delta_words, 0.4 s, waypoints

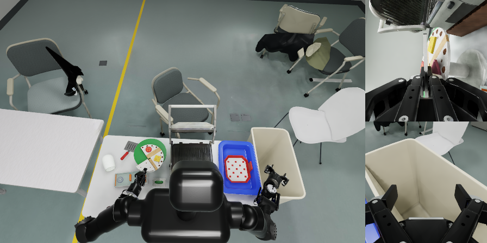R 668 1273 464, 59 44 68, 75 1 -66, 87. L -207 1249 444, 35 15 92, 15 96 -22, 6. Camera 1423, 2 84 55, 100 -2 0

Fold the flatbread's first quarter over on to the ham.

R right 0 open 1 L right 0 tipaway 0 close 6
